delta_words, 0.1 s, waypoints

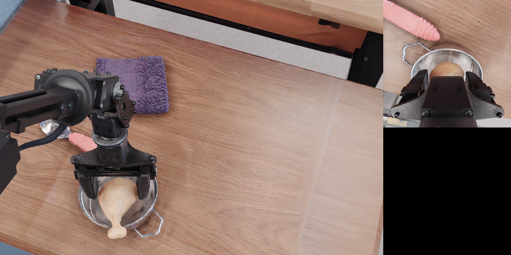R -93 583 277, 0 97 -23, 100 -1 -1, 55. Camera 620, 0 85 53, 100 0 0

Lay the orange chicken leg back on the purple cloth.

R down 11 near 3 ccw 1 open 1
